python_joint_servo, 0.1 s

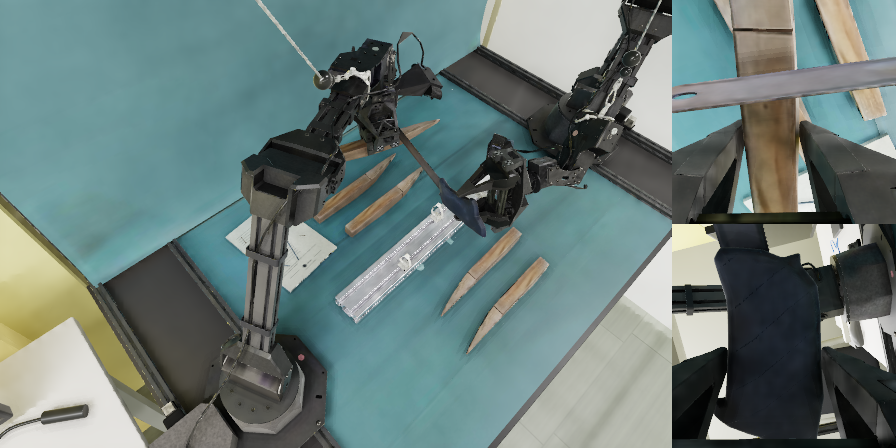R joints 17 13 35 50 -57 73, -18 40 195, 38 92 -4, -23 6 -97, 47. L joints 26 26 -20 -1 85 49, 214 33 156, -1 -1 -100, -92 39 1, 27. Camera -211 496 792, 42 -37 -83, -66 -75 0
right.servo_j([0.297, 0.231, 0.603, 0.868, -0.994, 1.279])
right.gripper.move(0.047)
left.servo_j([0.461, 0.451, -0.358, -0.019, 1.475, 0.858])
left.gripper.move(0.027)

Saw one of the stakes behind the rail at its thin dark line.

right.servo_j([0.296, 0.237, 0.602, 0.867, -0.998, 1.284])
right.gripper.move(0.003)
left.gripper.move(0.000)
